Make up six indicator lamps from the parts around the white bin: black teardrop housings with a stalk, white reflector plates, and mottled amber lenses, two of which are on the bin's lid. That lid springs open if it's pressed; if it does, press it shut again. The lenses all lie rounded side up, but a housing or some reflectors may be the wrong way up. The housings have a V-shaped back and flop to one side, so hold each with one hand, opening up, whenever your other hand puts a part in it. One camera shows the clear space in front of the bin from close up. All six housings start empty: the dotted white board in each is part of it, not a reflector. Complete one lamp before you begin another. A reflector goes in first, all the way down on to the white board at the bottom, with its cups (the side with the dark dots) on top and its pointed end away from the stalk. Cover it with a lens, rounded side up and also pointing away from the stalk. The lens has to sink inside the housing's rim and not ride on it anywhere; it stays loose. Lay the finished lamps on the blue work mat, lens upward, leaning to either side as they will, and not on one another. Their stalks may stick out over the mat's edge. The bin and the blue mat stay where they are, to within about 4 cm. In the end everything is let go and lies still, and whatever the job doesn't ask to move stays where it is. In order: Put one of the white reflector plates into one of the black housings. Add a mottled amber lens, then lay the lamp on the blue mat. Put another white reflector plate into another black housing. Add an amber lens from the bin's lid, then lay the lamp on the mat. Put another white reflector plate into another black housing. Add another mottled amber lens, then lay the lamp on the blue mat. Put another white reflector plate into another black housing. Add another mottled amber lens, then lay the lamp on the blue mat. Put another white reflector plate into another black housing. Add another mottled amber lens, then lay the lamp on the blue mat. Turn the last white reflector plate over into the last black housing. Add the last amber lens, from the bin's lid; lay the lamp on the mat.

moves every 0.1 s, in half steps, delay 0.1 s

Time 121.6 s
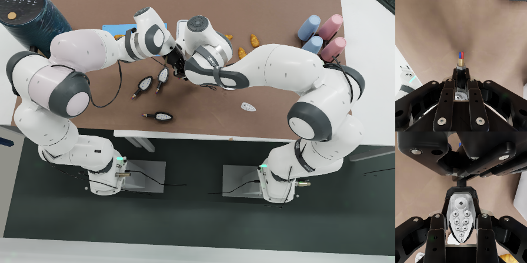C577 R498764377496600500496500600032e580651303 L489771377544583465506536593015e405653315

hold
hold
hold
hold
hold
R498498502
R498496502
R498496502
R498496502
R498498502
R498498502
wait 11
R500500500500500500514
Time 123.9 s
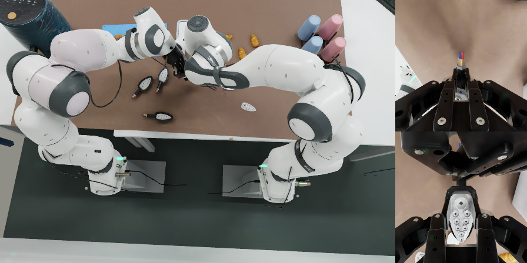C577 R498764377496600500496499600032e580651303 L489771377544582465506537593015e405653315

R500500500500500502513
R498500500500500502513
R498500500500500502507
hold
hold
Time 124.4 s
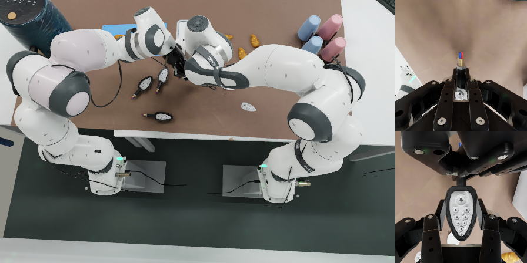C577 R498764377496600500496500600045e580651302 L489771377544582465506537593015e405653315

R502478500
R506456501
R543424513498498502512
R581398523497496505512
R596402569496490511511
R595416610496484515500
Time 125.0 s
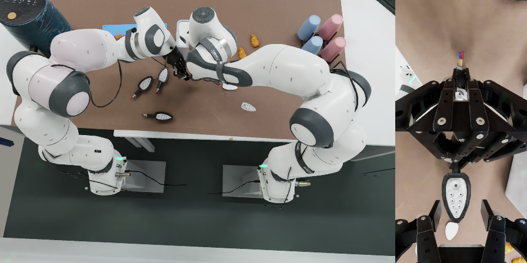C577 R503754381494600500495500600057e582649299 L489771377544582465506537593015e405653315

R579470637493480521500
R563518648490478524500
R549568652486478527500
R538600656485476531500
R533616663487476533500
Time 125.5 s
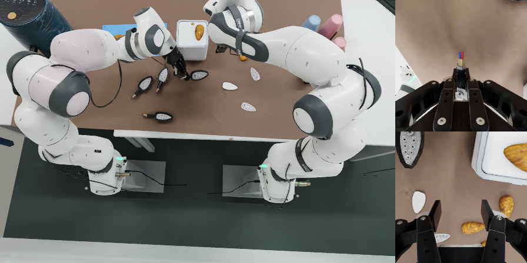C577 R522749405485599498485499599057e587651306 L489771377544582465506537593015e405653315

R531620667489476532500
R528616658493478530500
R526612646494480527500
R511598606497486519500
R501586567498490512500e504576576
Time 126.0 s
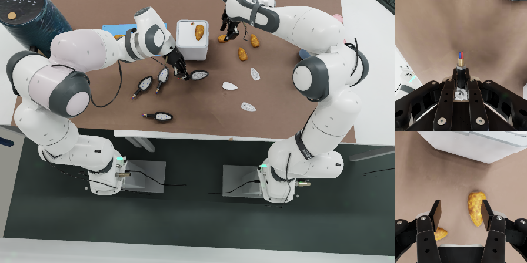C577 R531769432469595491473501596057e594666332 L489771377544582465506537593015e405653315

R491562532499492506500
R488542514500492502500
R485524507502494500500
R485516505
R489516506
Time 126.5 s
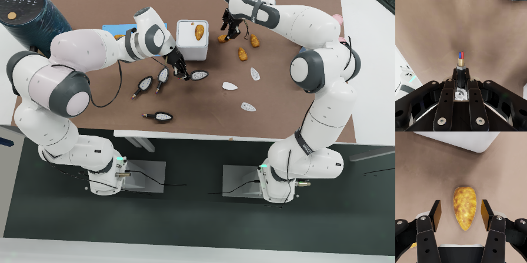C577 R532777438466593489471501596057e595674340 L489771377544582465506537593015e405653315

R491516506
R493518505
R493516505
R492514503
R494508503
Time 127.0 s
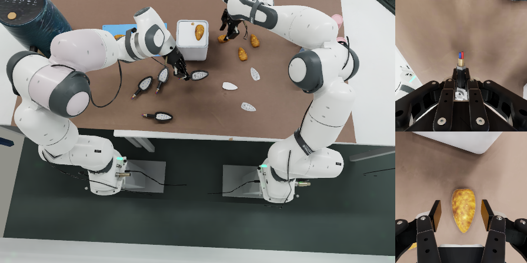C577 R531778438467594489470501595057e594675340 L489771377544582465506537593015e405653315

R498504502
hold
hold
hold
hold
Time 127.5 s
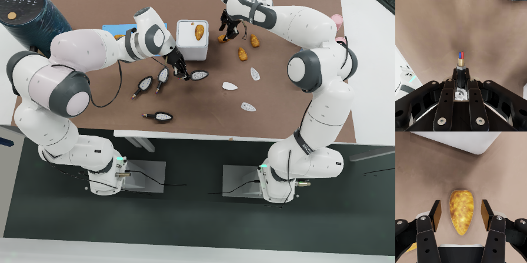C577 R531779439466594489469500595057e594676341 L489771377544582465506537593015e405653315

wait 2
R500512498
R500526498
R500534498
R500540498
R500534498
R502526498
R502518498
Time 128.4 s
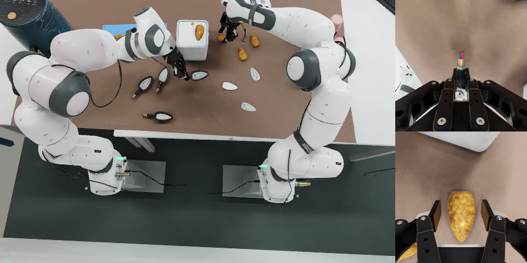C577 R530784439465593488470501595057e594678343 L489771377544582465506537593015e405653315

R502512498
R502510498
R504510497
R504508497
R504508497
R504508497
R504508497
R504506497
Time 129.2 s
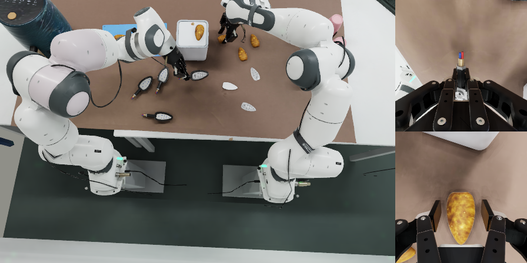C577 R530786439465593488470501595057e594678343 L489771377544582465506537593015e405653315

R501504496
R501502496
hold
hold
hold
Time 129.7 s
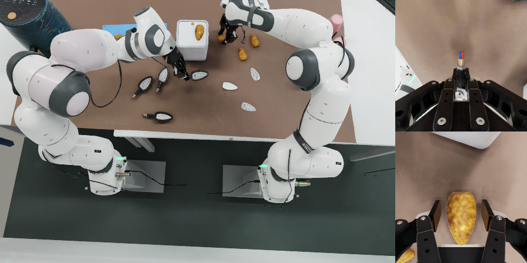C577 R530787438466593489469500595057e594678343 L489771377544582465506537593015e405653315

R502496500
R502496500
R502496500
R502496500
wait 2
R502496500500500500460
R502498498500500500460
R502498498500500500460
R502500498500500500460
R502500498500500500460
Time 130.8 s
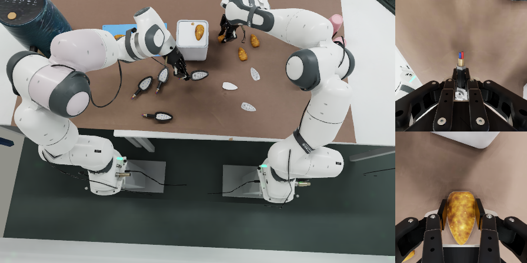C577 R530786439466594489469500595040e594678343 L489771377544582465506537593015e405653315

R502500498498500500460
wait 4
R500474498
R500446498
R496406476500504500490
R493376455500508502490
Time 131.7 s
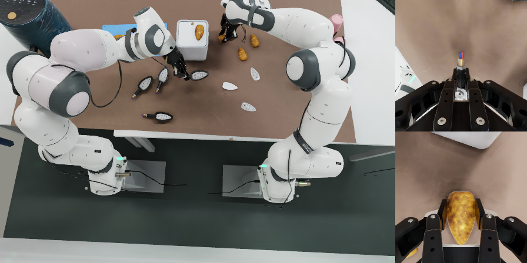C577 R531784438467594489469500595040e594676341 L489771378544582465506537593015e405653315

R484380399499514504490
R479398347497520505490
R481422309496524503490
R487436295500528500490
R492442293504530499490
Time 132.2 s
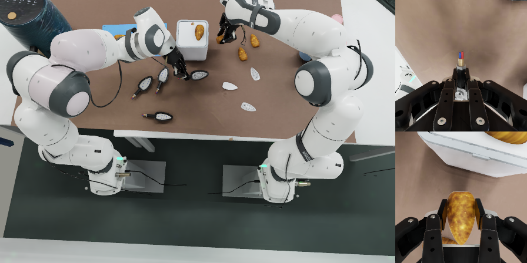C577 R526764420464593490476501597040e593660323 L489771378544582465506537593015e405653315

R497440296504530497490
R496446314506528497490
R493448335508528497490
R484470387508522499490
R471490432506514501490
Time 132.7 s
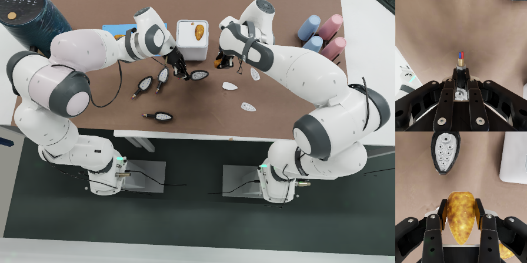C577 R523756384464593494491503600040e584647287 L489771378544582465506537593015e405653315

R467500471505508503490
R463504498503506506490
R465498510501504508490
R465492512502504510490
R465490512502502510490
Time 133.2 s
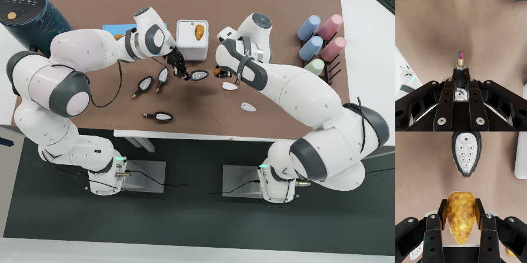C577 R523757377467594498495501600040e581647276 L489771378544582465506537593015e405653315

R465490512502502510490
R465490512501502508490
R465490512501502508490
R469492509501500508490
R475492508499500506490
R483494509
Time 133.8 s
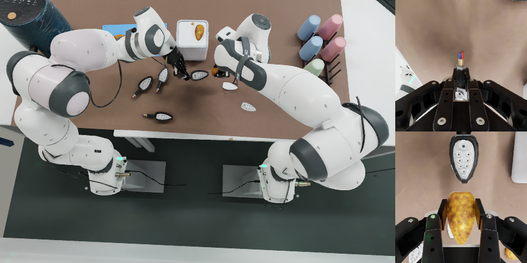C577 R520756377465594499496500600040e581647276 L489771378544582465506537593015e405653315

R491496508
R497498505
hold
R504498499
R506498499
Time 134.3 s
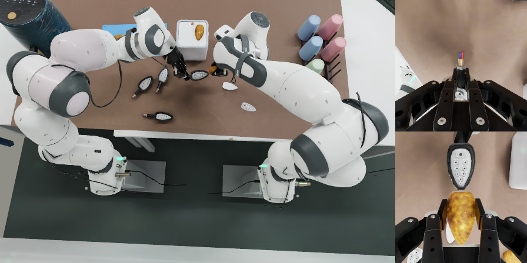C577 R518756378463593498496500600040e582647278 L489771378544582465506537593015e405653315

R506498497
R506498497
R506498497
R506498497
R506498497
R506498497
R495498497501500492490
R485498496501500484490
R475498496502498477490
R463498498502498473490
R460500501501498471490
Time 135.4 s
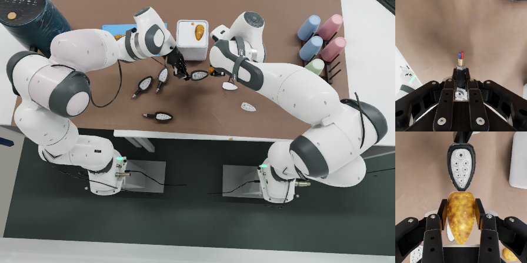C577 R516755378470595499497500600040e581647279 L489771378544582465506537593015e405653315

R458502505499498472490
R455506509498498474490
R453508512496496478490
R447516513495496485490
R443522511496496488490
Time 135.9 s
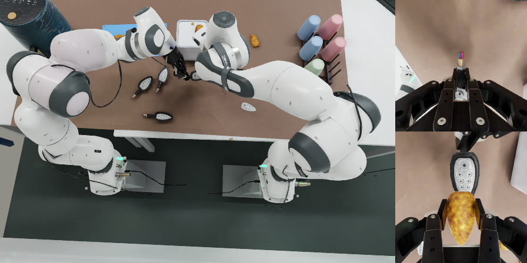C577 R510755376487599502497498600040e580647283 L489771378544582465506537593015e405653315

R441532512495498495490
R438540508
R448542506
R456542505496496503490
R464536506499496504490
